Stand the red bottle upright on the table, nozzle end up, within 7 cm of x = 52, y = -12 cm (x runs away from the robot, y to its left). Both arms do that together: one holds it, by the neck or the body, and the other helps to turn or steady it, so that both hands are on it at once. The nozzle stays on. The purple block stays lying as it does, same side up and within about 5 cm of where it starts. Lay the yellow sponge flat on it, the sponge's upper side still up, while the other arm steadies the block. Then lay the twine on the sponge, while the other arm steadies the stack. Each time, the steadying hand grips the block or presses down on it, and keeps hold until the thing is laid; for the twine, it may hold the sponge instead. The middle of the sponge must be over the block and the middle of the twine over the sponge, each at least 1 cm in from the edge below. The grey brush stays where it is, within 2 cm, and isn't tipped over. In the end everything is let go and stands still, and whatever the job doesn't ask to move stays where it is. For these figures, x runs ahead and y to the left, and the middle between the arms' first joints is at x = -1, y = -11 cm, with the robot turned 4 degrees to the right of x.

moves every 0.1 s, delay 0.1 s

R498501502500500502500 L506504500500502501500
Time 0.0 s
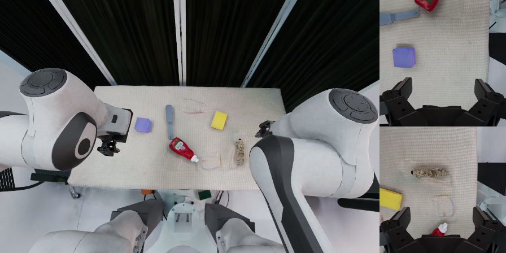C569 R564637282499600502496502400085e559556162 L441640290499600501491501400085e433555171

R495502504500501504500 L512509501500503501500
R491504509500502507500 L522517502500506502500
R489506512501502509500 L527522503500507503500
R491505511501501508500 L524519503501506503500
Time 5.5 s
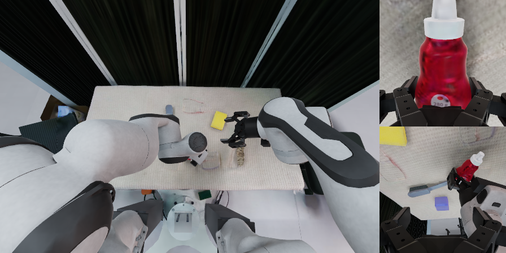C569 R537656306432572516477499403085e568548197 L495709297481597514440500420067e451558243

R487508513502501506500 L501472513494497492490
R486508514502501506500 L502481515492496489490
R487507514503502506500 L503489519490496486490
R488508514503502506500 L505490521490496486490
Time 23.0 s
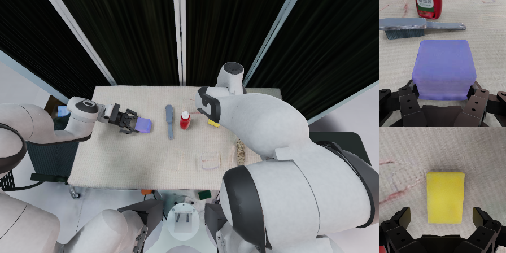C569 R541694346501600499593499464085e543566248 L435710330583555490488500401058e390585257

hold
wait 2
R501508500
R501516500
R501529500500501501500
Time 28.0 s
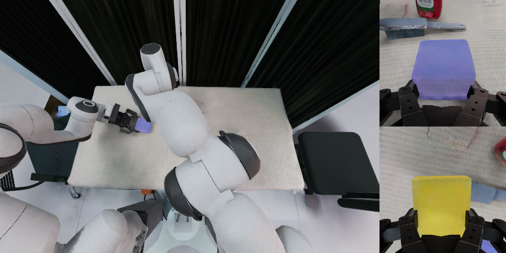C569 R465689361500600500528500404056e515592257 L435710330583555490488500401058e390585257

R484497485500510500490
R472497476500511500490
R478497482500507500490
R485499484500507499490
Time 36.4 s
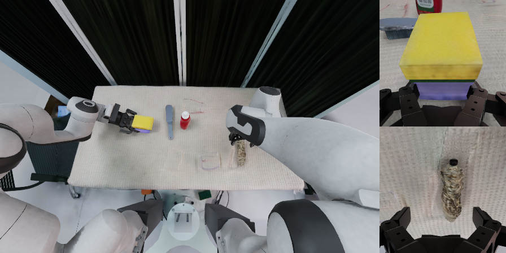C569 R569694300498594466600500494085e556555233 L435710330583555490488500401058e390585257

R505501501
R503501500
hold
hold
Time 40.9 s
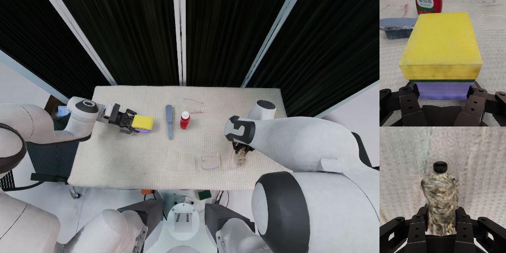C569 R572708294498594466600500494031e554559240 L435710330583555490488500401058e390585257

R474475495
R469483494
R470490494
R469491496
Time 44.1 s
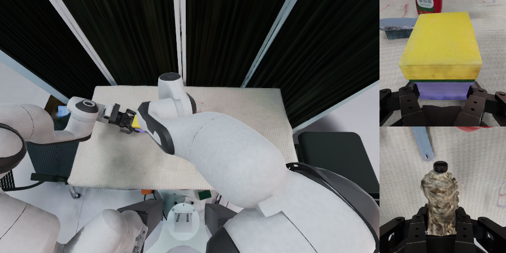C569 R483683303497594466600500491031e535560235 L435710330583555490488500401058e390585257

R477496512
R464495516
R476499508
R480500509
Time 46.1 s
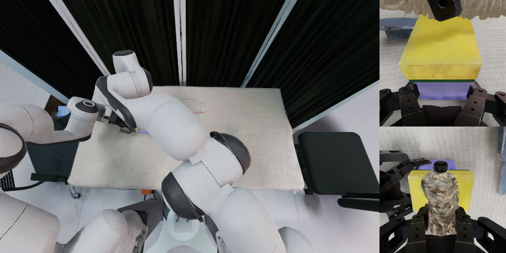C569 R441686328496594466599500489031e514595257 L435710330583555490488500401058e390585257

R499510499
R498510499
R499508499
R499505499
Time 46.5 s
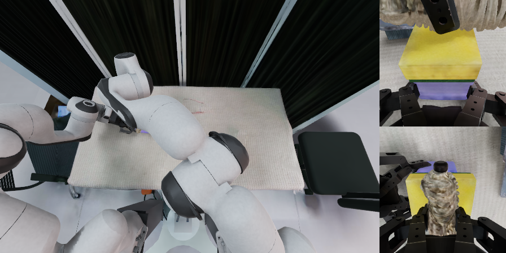C569 R441689328496594466599500489031e513597258 L435710330583555490488500401058e390585257

R499506499
R499507499
R499505499
R499503500
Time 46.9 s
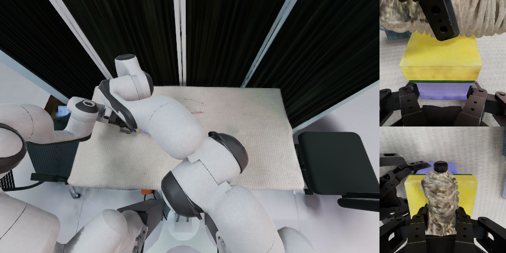C569 R441691328496594466599500489031e513597258 L435710330583555490488500401058e390585257

hold
hold
R499501499
R499501499
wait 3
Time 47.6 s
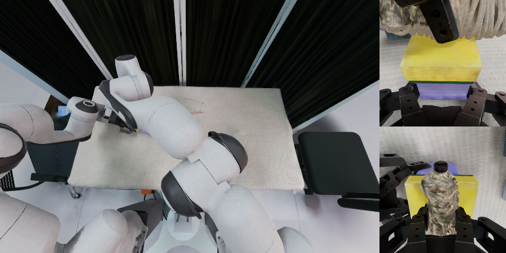C569 R441691328496594466599500489031e513598258 L435710330583555490488500401058e390585257

hold
R500500500500500500533
R500500500500500500533
R500500500500500500533
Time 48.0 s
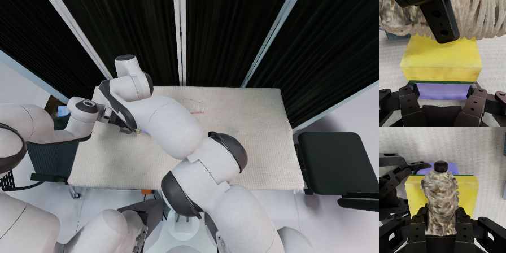C569 R441691328496594465599500489035e513598258 L435710330583555490488500401058e390585257

R500500500500500500524
R500498501500500500515
R500496501500500500506
R501490503
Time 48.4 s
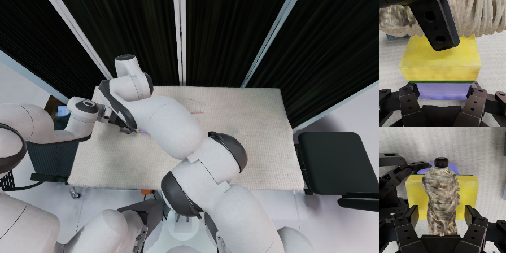C569 R441691328496594466599500489063e513598258 L435710330583555490488500401058e390585257

R501487505
R502483506
R502483506
R501485506500501500522 L500500500500500500527
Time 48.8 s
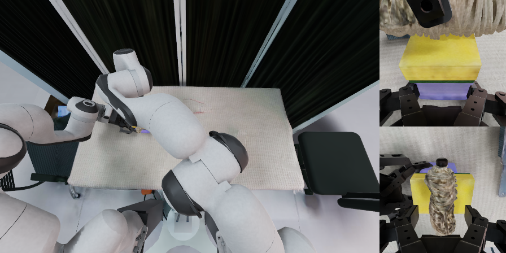C569 R441685330496594466599500489063e513598259 L435710330583555490488500401058e390585257

R501485506500501500522 L500500500500500500527
R501485506500500500518 L500500500500500500527
R501483506500500500509 L500500500500500500520
R500482505 L494496501500500500512
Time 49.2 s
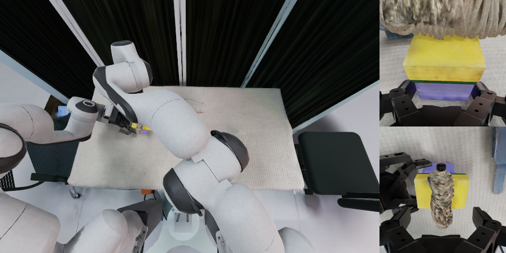C569 R441679333496594466599500489085e514599260 L435710330583555490488500401078e390585257

R501482505 L489493501
R501483505 L479484502
R500484505 L474480502
R500489503 L479483502
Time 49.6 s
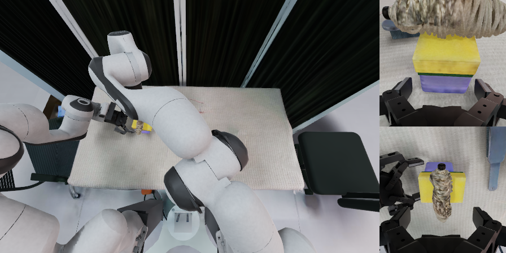C569 R442671335496594466599500489085e514601261 L430706331583555491488500401085e389584256

R500491502 L485486501
R500493502 L489488501
R500492502e499512505 L487486502
R500494502 L487487501
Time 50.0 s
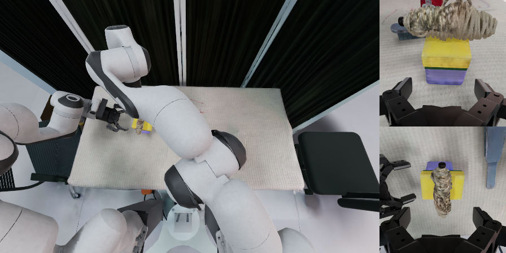C569 R442667336496594466599500489085e514603262 L423700332583555490488500401085e389582254

R500496501e499511504 L492492500
R500497501e499511504 L495496500
R500497501e500510504 L496495500
R500497501e500511504 L495494499
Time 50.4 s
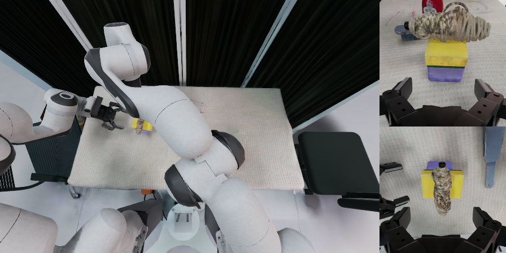C569 R442666336496594466599500489085e514605262 L420697332583555490488500401085e389581252

R500497501e499512504 L495493499
R500497501e499513504 L494494500
R500497501e499515504 L495494500
Re499513504 L497496500
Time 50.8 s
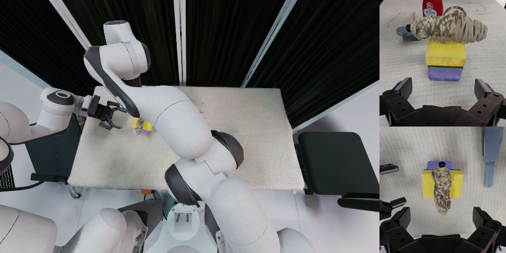C569 R442664336496594466599500489085e514606263 L418695332583555490488500401085e389580252

Re500510503 L499498499
Re501510504
Re501509504
Re501509504
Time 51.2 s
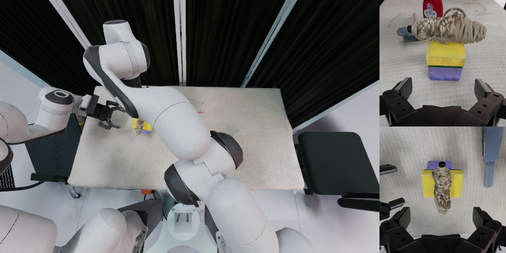C569 R442664336496594466599500489085e513607263 L417694332583555490488500401085e389580251

Re501509504
Re501509504
Re501509504
Re501509504
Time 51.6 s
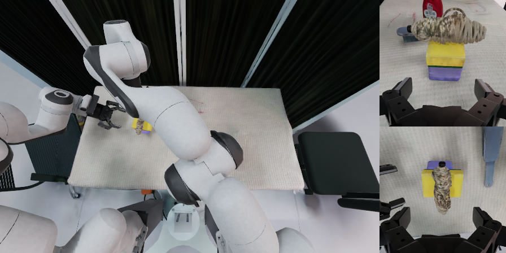C569 R442664336496594466599500489085e513607263 L417694332583555490488500401085e389580251

Re500509503
Re500509503
Re500509503
Re501509504
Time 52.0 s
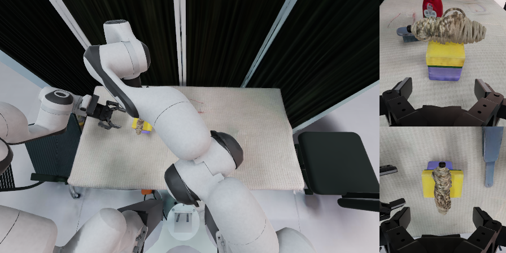C569 R442664337496594466599500488085e514607263 L417694332583555490488500401085e389580251

Re501509504
Re501509504
Re500509503
Re500509503
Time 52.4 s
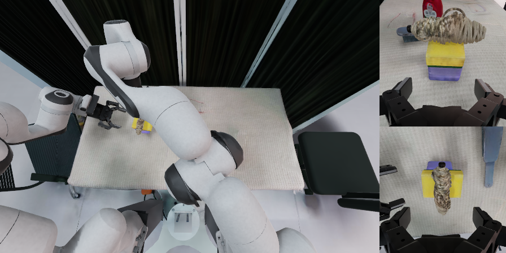C569 R442664337496594466599500489085e514607263 L417694332583555490488500401085e389580251

Re500509503
Re501509504
Re501509504
Re501509504
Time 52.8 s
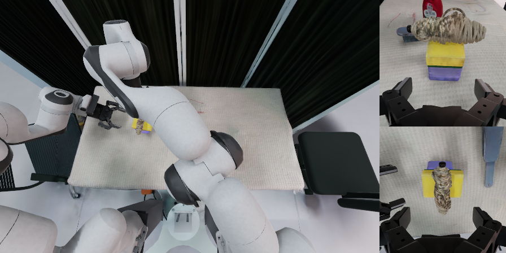C569 R442664336496594466599500489085e513607263 L417694332583555490488500401085e389580251

Re501509504
Re501509503
Re501510503
Re500510503
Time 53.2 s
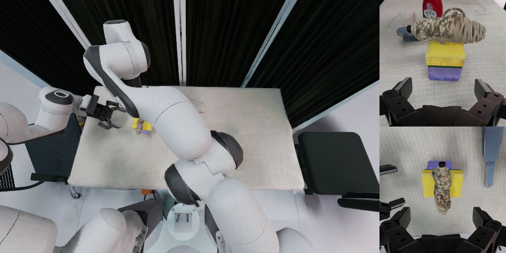C569 R442664336496594466599500489085e514607263 L417694332583555490488500401085e389580251

Re500510503
Re500510504
Re501510504
Re502510504
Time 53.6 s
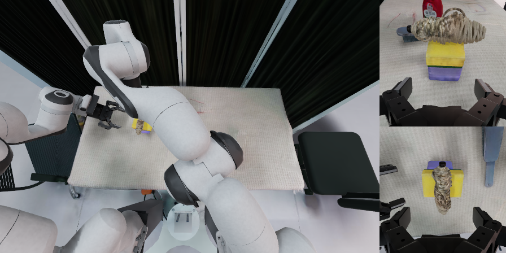C569 R442664336496594466599500489085e513607263 L417694332583555490488500401085e389580251

Re501510504
Re501510504
Re500510503
Re501510504
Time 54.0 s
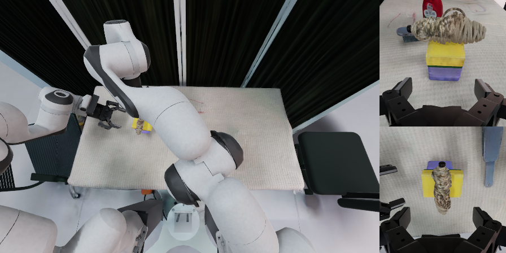C569 R442664336496594466599500489085e513607263 L417694332583555490488500401085e389580251

Re501510504
Re501510504
Re501510504
Re501510504
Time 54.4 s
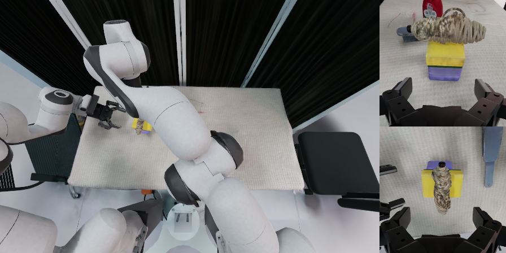C569 R442664336496594466599500489085e513607263 L417694332583555490488500401085e389580251

Re501510504
Re501510504
Re501510504
Re501510504
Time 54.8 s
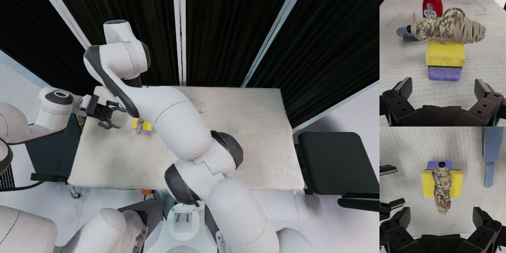C569 R442664337496594466599500489085e514607263 L417694332583555490488500401085e389580251

done
